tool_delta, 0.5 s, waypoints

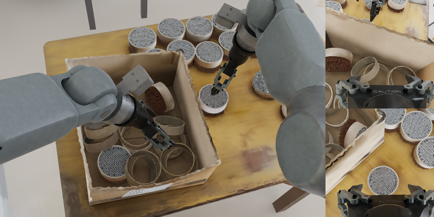R 203 750 541, -14 99 8, 49 0 87, 101. L 48 743 381, 51 84 19, 51 -12 -86, 101. Camera 870, 5 86 51, 100 -6 0

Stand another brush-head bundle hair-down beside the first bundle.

R500500500500500500500 L559421483526511513501
